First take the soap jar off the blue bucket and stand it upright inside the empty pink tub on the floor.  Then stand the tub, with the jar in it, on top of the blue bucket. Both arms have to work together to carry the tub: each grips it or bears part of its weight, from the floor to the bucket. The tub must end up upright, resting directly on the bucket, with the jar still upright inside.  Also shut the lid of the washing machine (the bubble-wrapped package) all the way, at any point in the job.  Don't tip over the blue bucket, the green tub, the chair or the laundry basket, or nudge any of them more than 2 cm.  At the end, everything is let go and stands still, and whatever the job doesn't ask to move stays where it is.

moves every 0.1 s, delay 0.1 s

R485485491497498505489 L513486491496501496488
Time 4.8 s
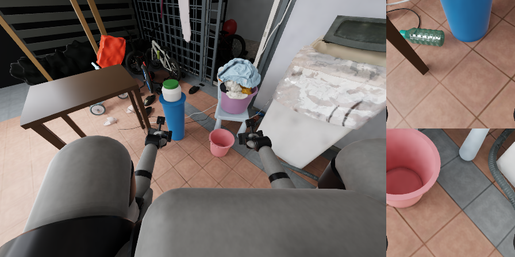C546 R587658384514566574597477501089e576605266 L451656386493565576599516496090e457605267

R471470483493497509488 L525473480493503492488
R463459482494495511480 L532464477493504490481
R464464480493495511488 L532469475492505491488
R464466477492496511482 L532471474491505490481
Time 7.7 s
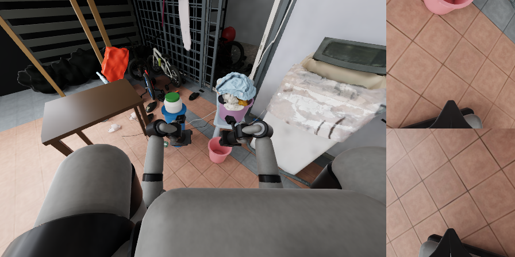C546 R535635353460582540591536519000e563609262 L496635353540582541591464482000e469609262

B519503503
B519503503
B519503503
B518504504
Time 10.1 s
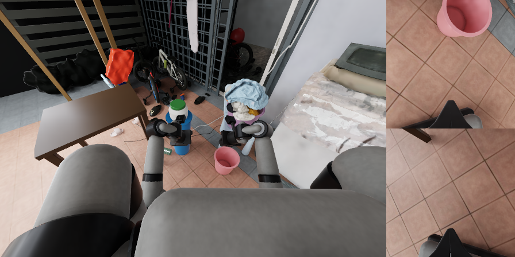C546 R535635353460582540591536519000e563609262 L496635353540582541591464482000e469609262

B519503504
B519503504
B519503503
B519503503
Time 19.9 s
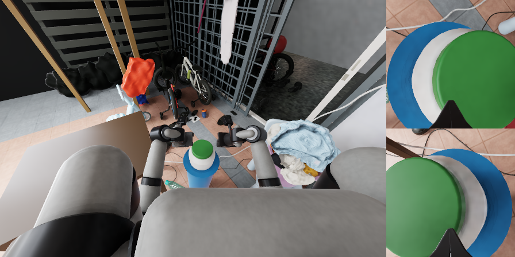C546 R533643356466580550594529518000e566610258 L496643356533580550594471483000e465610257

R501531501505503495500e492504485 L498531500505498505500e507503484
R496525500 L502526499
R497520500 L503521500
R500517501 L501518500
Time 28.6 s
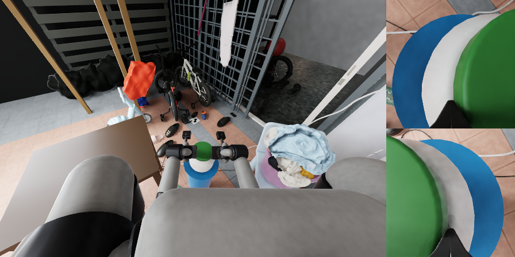C546 R531662355477582553597519514000e556612250 L499661354525581553597479486000e475612250

R486491503502498504500 L508495501
R486491503502498504500 L508495500
R486490503502498504500 L508495500 B497498495
R486490503502498505500 L508495501 B492496490
R485490503502498505500 L508496501 B488495486
R485490503502498504500 L509496500 B484493485
R486490503502498504500 L508496500 B483493484
R486491503502498504500 L509496500 B483493483
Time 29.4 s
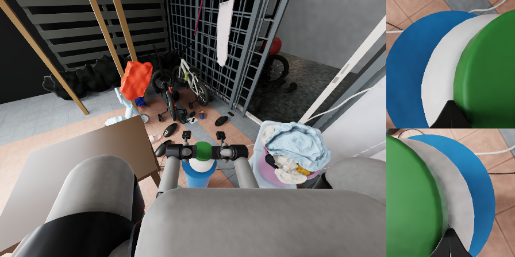C546 R531662355477582553597519514000e555612251 L499661355525581553597479486000e475612250

R486490503502498504500 L509496500 B483493483
R486490503502498504500 L508496500 B483493483
R486490503502498505500 L508496500 B483492483
R486490503502498504500 L509496500 B483492483
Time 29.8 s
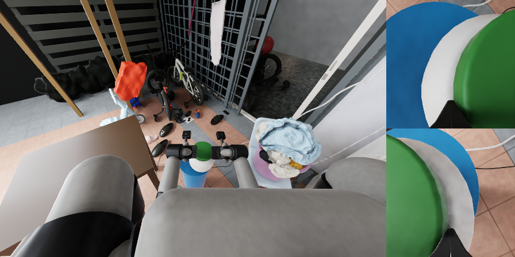C546 R531662355477582553597519514000e555612251 L499661355525581553597479486000e475612250

R485491503502498504500 L509496500 B483492483
R486491503502498504500 L508496500 B483493483
R486490503502498505500 L508496500 B483493483
R486491503502498504500 L509496500 B483493483
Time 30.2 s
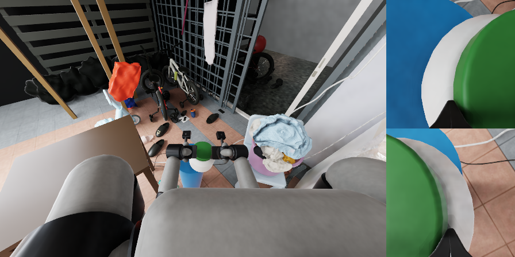C546 R531662355477582553597519514000e555612251 L499661355525581553597479486000e475612250

R486490503502498504500 L509496500 B483492483
R486490503502498504500 L509496500 B483492483
R486490503502498504500 L508496500 B483492483
R486490503502498504500 L508496500 B482493483
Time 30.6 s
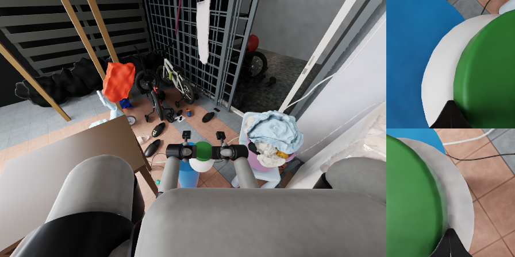C546 R531662355477582553597519514000e555612251 L499661355525581553597479486000e475612250

R486490503502498505500 L508496500 B482493483
R486490503502498504500 L509496500 B482493483
R486490503502498504500 L509496500 B483492483
R486491503502498504500 L508496500 B483492483
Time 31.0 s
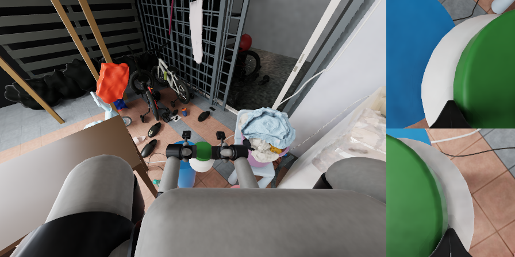C546 R531662355477582553597519514000e555612251 L499661355525581553597479486000e475612250

R486491503502498504500 L508496500 B483492483
R486490503502498504500 L509496500 B483493483
R485490503502498505500 L508496500 B483493483
R486491503502498504500 L508496500 B483493483
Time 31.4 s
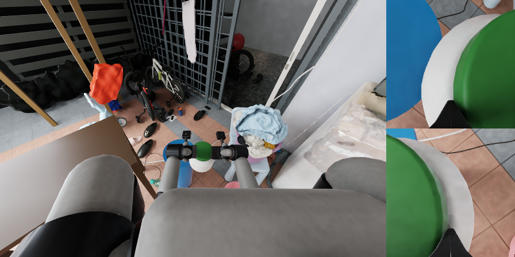C546 R531662355477582553597519514000e555612251 L499661355525581553597479486000e475612250

R486490503502498504500 L509496500 B483492483
R486491503502498505500 L509496500 B483492483
R486491503502498504500 L508496500 B483492483
R486490503502498504500 L509496500 B486490483
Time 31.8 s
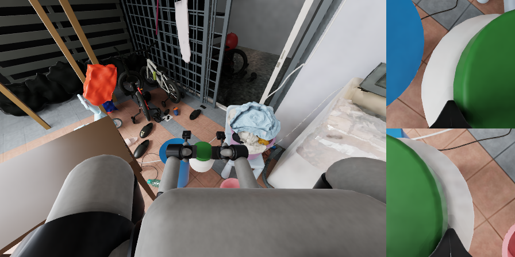C546 R531662355477582553597519514000e556612251 L499661355525581553597479486000e475612250

R486490503502498504500 L508496500 B489487483
R485491503502498505500 L508496500 B492484483
R486491503502498504500 L508496500 B493483483
R486490503502498504500 L509496500 B494483483
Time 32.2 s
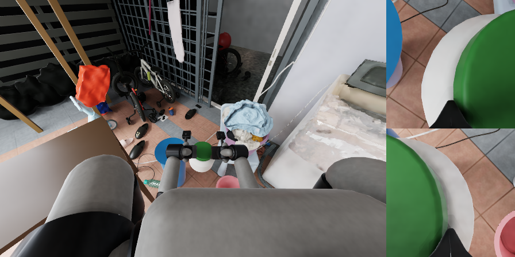C546 R531662355477582553597519514000e555612251 L499661355525581553597479486000e475612250

R486491503502498504500 L508496500 B494483484
R486491503502498504500 L508496500 B494483484
R485490503502498505500 L508496500 B494482483
R486490503502498504500 L509496500 B494482483
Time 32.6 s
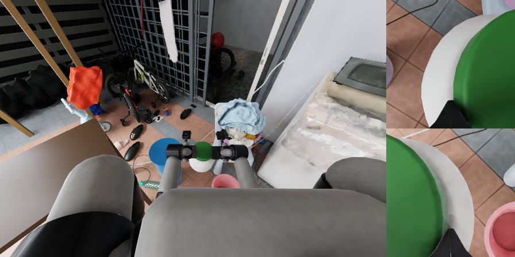C546 R531662355477582553597519514000e555612251 L499661355525581553597479486000e475612250

R486490503502498504500 L508496500 B494482483
R486491503502498504500 L508496500 B494482483
R486491503502498504500 L509496500 B494482483
R486490503502498504500 L509496500 B494482483
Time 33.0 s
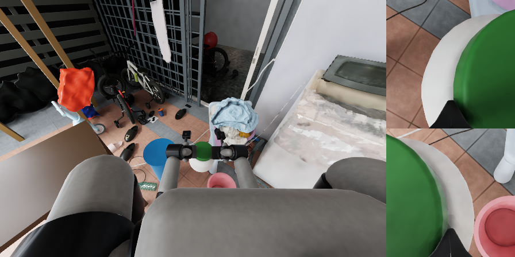C546 R531662355477582553597519514000e555612251 L499661355525581553597479486000e475612250

R486491503502498504500 L508496500 B494483483
R486491503502498504500 L508496500 B494483483
R486490503502498504500 L508496500 B494483483
R486490503502498504500 L508496500 B494482483
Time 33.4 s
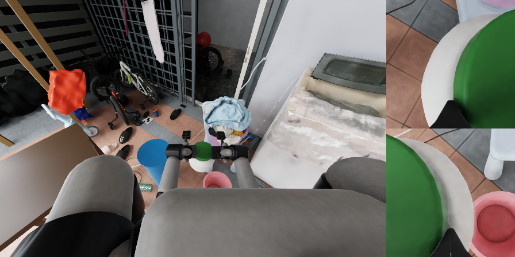C546 R531662355477582553597519514000e555612251 L499661355525581553597479486000e475612250

R485491503502498504500 L509496500 B494482483
R486491503502498504500 L509496500 B494482483
R486490503502498504500 L508496500 B494482483
R486490503502498504500 L508496500 B494482483
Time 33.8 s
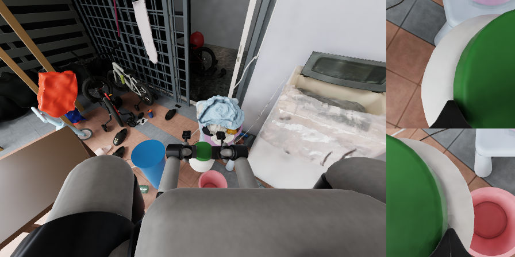C546 R531662355477582553597519514000e555612251 L499661355525581553597479486000e475612250

R486490503502498504500 L509496500 B494482483
R486490503502498504500 L509496500 B494482483
R486490503502498505500 L508496500 B494482483
R486491503502498504500 L508496500 B494483483
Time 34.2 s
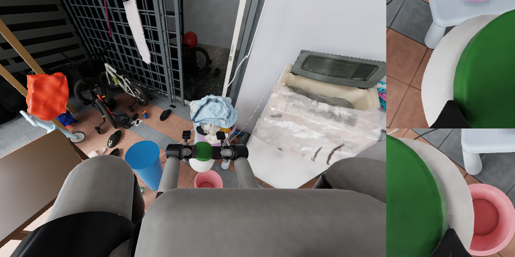C546 R531662355477582553597519514000e555612251 L499661355525581553597479486000e475612250

R485490503502498504500 L509496500 B494483483
R486491503502498504500 L508496500 B494483484
R486490503502498504500 L508496500 B494482484
R486491503502498504500 L508496500 B494482483
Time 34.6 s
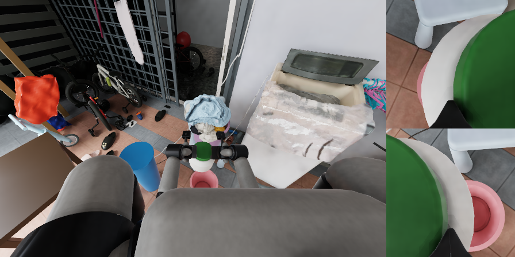C546 R531662355477582553597519514000e555612251 L499661355525581553597479486000e474612250

R486491503502498504500 L508496500 B496487488
R485490503502498505500 L508496500 B497492493
R486490503502498505500 L508496500
R486491503502498504500 L509496500
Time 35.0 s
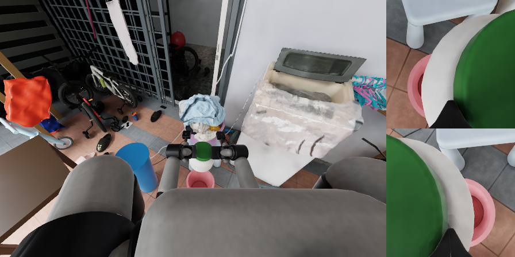C546 R531662355477582553597519514000e555612251 L499661355525581553597479486000e474612250

R486491503502498504500 L509496500
R486490503502498504500 L508496500
R485497503502498505500e498505501 L508503500e502506500
R486505503502498504500e498512501 L509510500e502513500
R485511503502498504500e498518501 L508516500e501519500
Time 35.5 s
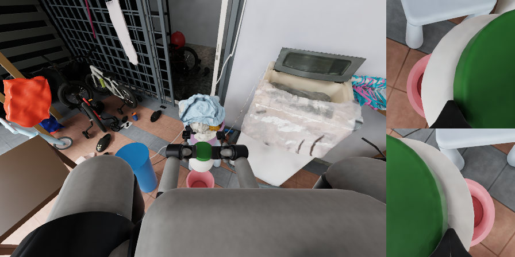C546 R531662355477582553597519514000e555613251 L499661355526581553597479486000e475613250

R485513503502498505500e498521501 L508519500e501521500
R486514503502498504500e498521501 L508519500e501522500
R486514503502498504500e498522501 L508519500e501522500
R486514503502498505500e498522501 L508519500e501522500
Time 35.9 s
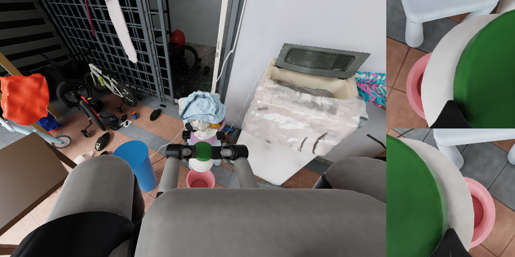C546 R531662355477582553597519514000e555612251 L499661355526581553597479486000e475612250

R485514503502498505500e498521501 L508519500e501522500
R485513503502498504500e498521501 L508519500e501521500
R486513503502498504500e498521501 L508519500e501522500
R486514503502498505500e498521501 L508519500e501522500
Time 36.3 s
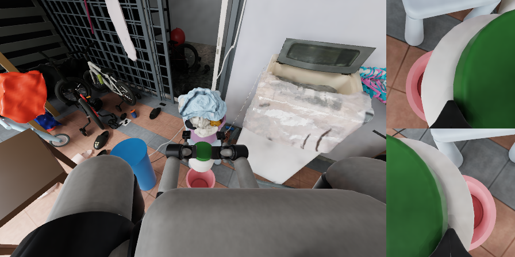C546 R531662355477582553597519514000e555612251 L499661355526581553597479486000e475612250

R485514503502498505500e498522501 L508519500e502522500
R485514503502497505500e498521501 L508519500e501522500
R486513503502498505500e498521501 L508519500e501522500
R485513503502498504500e498521501 L508519500e501522500
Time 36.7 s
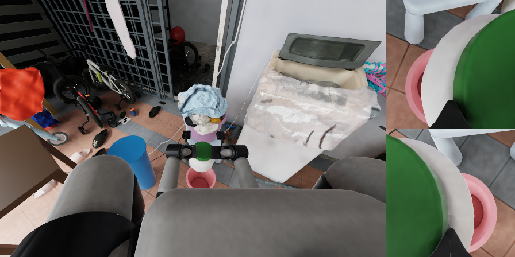C546 R531662355476582553597519514000e555612251 L499661355526581553597479486000e475612250

R486513503502498504500e498521501 L508519500e501522500
R486514503502498504500e498521501 L508519500e501522500
R485513503502498504500e498521501 L508519500e501522500
R485514503502498504500e498521501 L508519500e502522500
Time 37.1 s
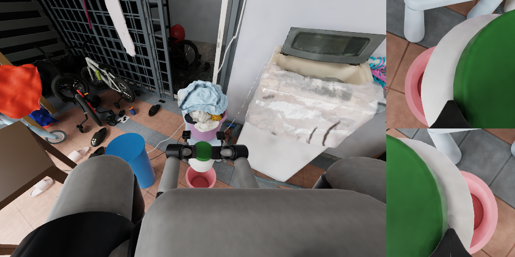C546 R531662355477582553597519514000e555612251 L499661355526581553597479486000e475612250

R486514503502498504500e498521501 L508519500e501522500
R485514503502497505500e498521501 L508519500e501522500
R485514503502497505500e499521501 L508519500e501522500
R485514503502498505500e498522501 L508519500e501522500
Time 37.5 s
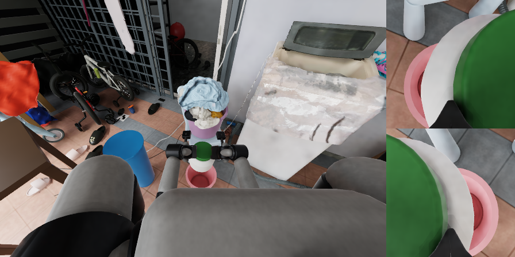C546 R531662355476582553597519514000e555612251 L499661355526581553597479486000e475612250

R485514503502498504500e498522501 L508519500e501522500
R485513503502498504500e498521501 L508519500e501522500
R486513503502498504500e498521501 L508519500e501522500
R486513503502498504500e499521501 L508519500e501522500
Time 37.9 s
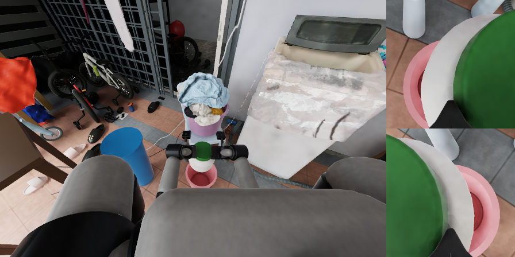C546 R531662355477582553597519514000e555612251 L499661355526581553597479486000e475612250

R485514503502498505500e498521501 L508519500e501522500
R485514503502498505500e498521501 L508519500e501522500
R485513503502497504500e498521501 L508519500e501522500
R485513503502497504500e498521501 L508519500e501522500
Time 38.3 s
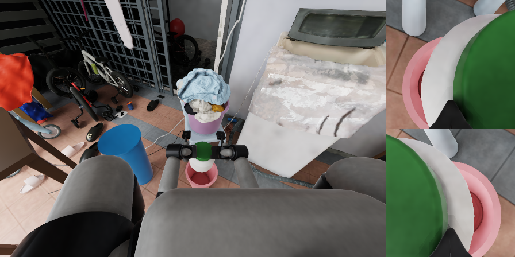C546 R531662355477582553597519514000e555612251 L499661355526581553597479486000e475612250

R485514503502498505500e498521501 L508519500e501522500
R485513503502498505500e498521501 L508519500e501522500
R485513503502498504500e498521501 L508519500e502522500
R485514503502498504500e498521501 L508519500e502522500
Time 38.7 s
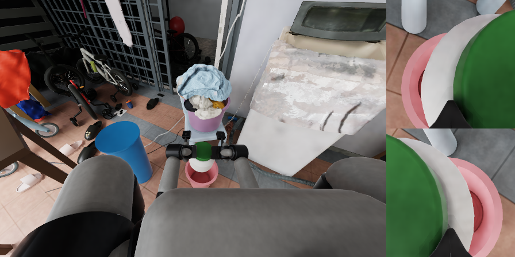C546 R531662355477582553597519514000e555612251 L499661355526581553597479486000e475612250

R485514503502498505500e498522501 L508519500e501522500
R485514503502498505500e498522501 L508519500e501522500
R485514503502498505500e498521501 L508519500e501522500
R485513503502497505500e498521501 L508519500e501522500
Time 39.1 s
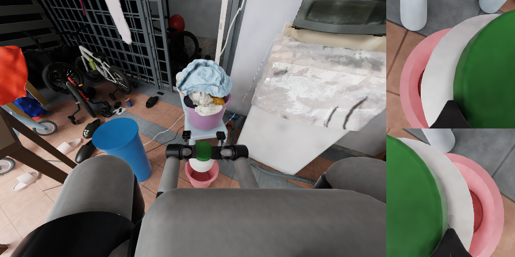C546 R531662355477582553597519514000e555612251 L499661355526581553597478486000e475612250

R485513503502497505500e498521501 L508519500e501522500
R485513503502498504500e498521501 L508519500e501522500
R485507503502498504500e498515501 L508513500e501516500
R485501503502498504500e498509501 L508507500e501510500
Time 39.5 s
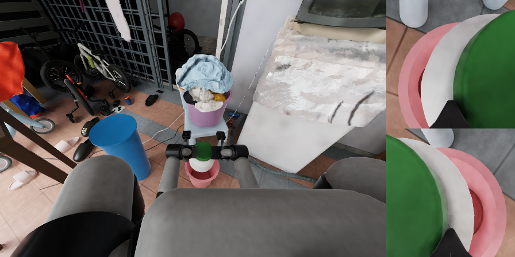C546 R531662355477582553597519514000e555611251 L499661355526581553597478486000e475611250

R485497503502498505500e498505501 L508503500e501506500
R485497503502498505500e498505501 L508502500e501505500
R485497503502497505500e498506502 L508502500e501506500
R485497503502497505500e498507502 L508502500e501507500
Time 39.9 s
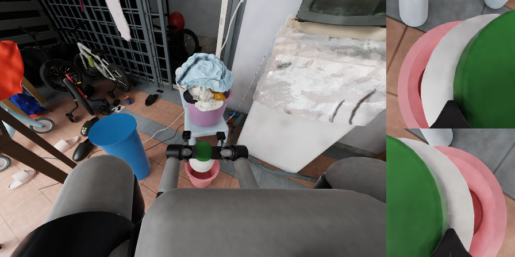C546 R531663355477582553597519514000e555612251 L499662355526581553597478486000e475612250

R485497502501498504500e498506502 L508502500e501507500
R485496502501498504500e498505502 L508502500e501505500
R485496502501498504500e498505502 L508502500e501505500
R485496503502497504500e498506502 L508502500e501506500
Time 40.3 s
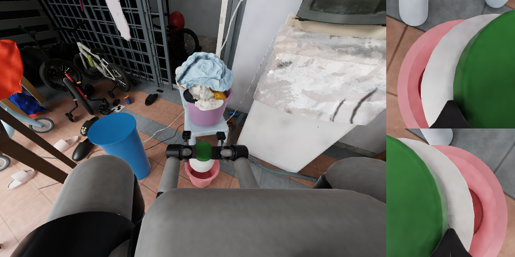C546 R531663355477582553597519513000e555612251 L499662355526581553597478486000e475612250

R485496503502497504500e498505501 L508501500e501506500
R485495503502497504500e498504502 L508500500e501505500
R485495503502498505500e498505501 L508500500e501505500
R485496503502498505500e498506501 L508501500e501506500
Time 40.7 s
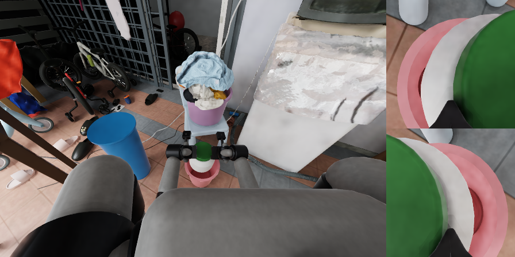C546 R531663355477582553597519514000e555613251 L499662355526581553597478486000e475613250

R485497503502498504500e498507502 L508502500e501507500
R485497503502498504500e498506502 L508503500e501506500
R485496502502498504500e498505502 L508502500e501505500
R485496502502498504500e498505502 L508502500e501505500
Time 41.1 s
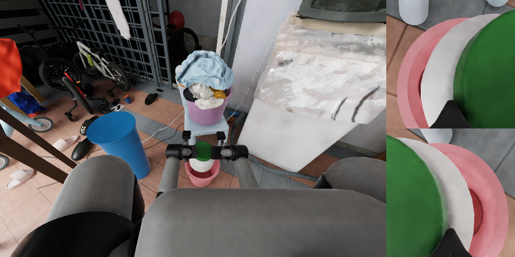C546 R531662355477582553597519514000e555612251 L499662355526581553597478486000e475612250

R485497503501497504500e498505502 L508501500e501506500
R485496503501497504500e499505502 L508500500e501506500
R485495503502497505500e499504502 L508500500e501504500
R485493503502498505500e498502501 L508499500e501502500
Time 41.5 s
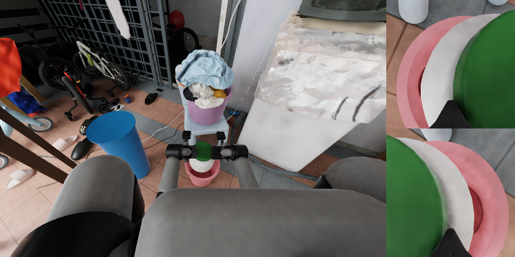C546 R531663355477582552597519514000e555613251 L499661354526581553597478486000e475613250

R485492503502498505500e498501501 L508497501e501501500
R485492503502498505500e498501501 L508497501e501501500
R485492503502498505500 L508498501
R485492503502498505500 L508497501
R485492503502498504500 L508497501
R485492503502498504500 L508497500
R485492503502498505500 L508497501
R485492503502498505500 L508497501
R485492503502498505500 L508498500
R485492503502498505500 L508497501
R485492503502498505500 L508497501
R485492503502498505500 L508498500
R485492503502498505500 L508497501
R485492503502498505500 L508497501
R485492503502498505500 L508498500
R485499503502498505500e499508501 L508505501e502508500
R485506503502498505500e499515501 L508511501e502515500
R485511503502497504500e498520501 L508517500e502520500
R485513503502497504500e498521501 L508518500e502521500
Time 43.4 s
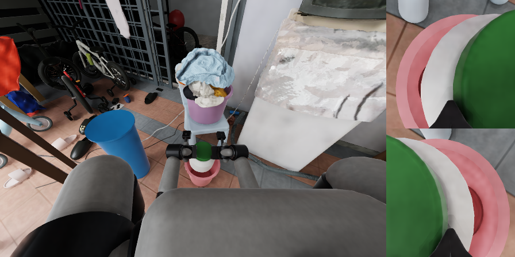C546 R531662355477582552597519513000e555612251 L499661355526581553597478486000e475612250

R485513503502497504500e499521501 L508518500e502522500
R485513503502498505500e499521501 L508519500e501522500
R485513503502498505500e498522501 L508519500e501522500
R485513503502497504500e498522501 L507519500e502522500
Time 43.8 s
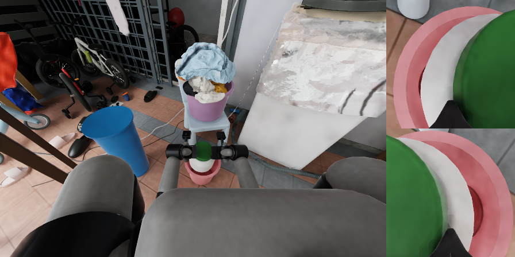C546 R531662355477582552597519513000e555612251 L499661354526581553597478486000e475612250

R485513503502497504500e498521501 L508519500e502522500
R485513503502497504500e498521501 L507519500e501521500
R485513503502498505500e499521501 L507519500e501521500
R484513503502498505500e499521501 L507519501e501522500
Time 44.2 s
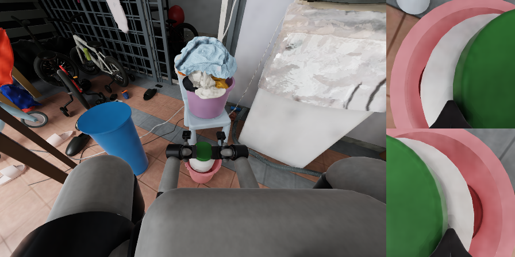C546 R531662355477582552597519514000e555612251 L499661354526581553597478486000e475612250

R484513503502498504500e498522501 L507519500e501522500
R485513503502497504500e498522501 L508519500e502522500
R485513503502497504500e498521501 L508519500e501522500
R485513503502497505500e499521501 L507519500e501522500
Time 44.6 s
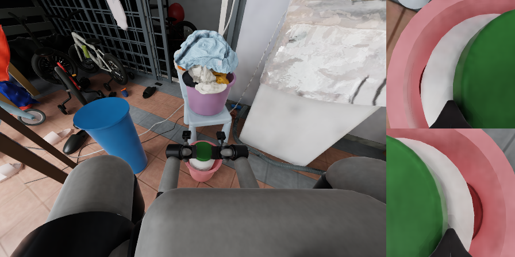C546 R531662355477582552597519514000e555612251 L499661354526581553597478486000e475612250

R485513503502497505500e499521501 L507519500e501522500
R485513503502497504500e498521501 L507519500e501522500
R485513503502498504500e498521501 L507519500e502522500
R485507503502498504500e499515501 L507513501e501516500
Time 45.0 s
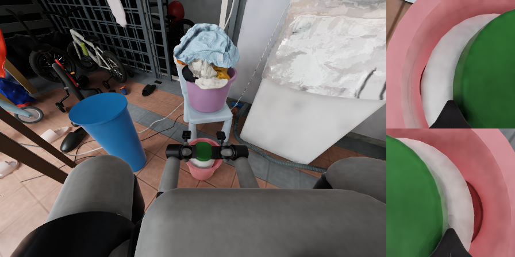C546 R531662355477582552597519514000e555611251 L499661354526581553597478486000e475611250

R485501503502498504500e498509501 L507507501e501510500
R484497503502497505500e498506501 L507503500e501506500
R484496503502497505500e499505501 L507501501e501505500
R484496503502497505500e499506501 L507502501e501506500
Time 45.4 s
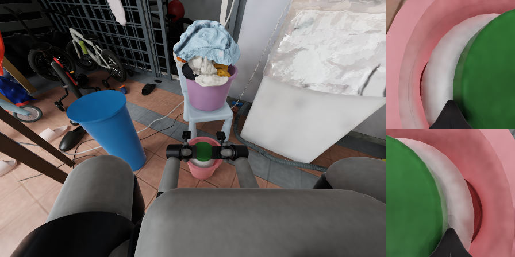C546 R532663355477582553597519514000e555612251 L499662355526581553597478486000e475613250

R484497503502498505500e498507501 L507502500e501507500
R484497502502498505500e498506501 L507502500e501507500
R485496502502497504500e498505501 L507501500e501505500
R485496503502497504500e499505501 L507501500e501505500
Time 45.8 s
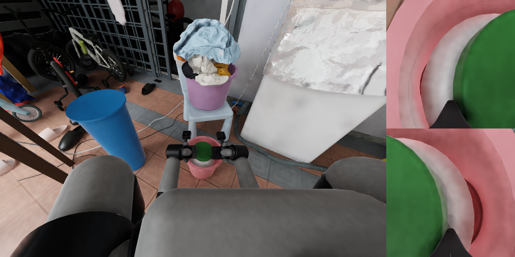C546 R531663355477582553597519514000e555612251 L499661355526581553597478486000e475612250

R484496502502498505500e498506501 L507502500e501506500
R485496502502498505500e498506501 L507502500e501506500
R485496503502497504500e499504501 L507501500e501505500
R484496503502497504500e499505501 L507502500e501505500
